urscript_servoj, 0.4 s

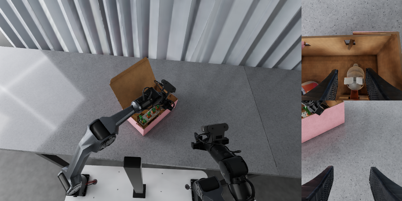R joints 17 34 -41 -6 56 6, 182 -261 174, 74 15 -65, 19 -98 -1, 46. L joints -47 131 -119 7 50 -7, 415 -116 71, 48 -31 -82, -67 -74 -11, 36. Camera -100 -31 834, 56 -1 -83, 3 -100 3
servoj([0.2939, 0.5859, -0.7199, -0.1073, 0.9809, 0.0966]) # right
rq_move(137) # right
servoj([-0.8149, 2.2851, -2.0743, 0.1189, 0.8748, -0.1222]) # left
rq_move(162) # left

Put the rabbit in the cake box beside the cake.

servoj([-0.8129, 2.2896, -2.1879, 0.0967, 0.9627, -0.1032]) # left
rq_move(87) # left
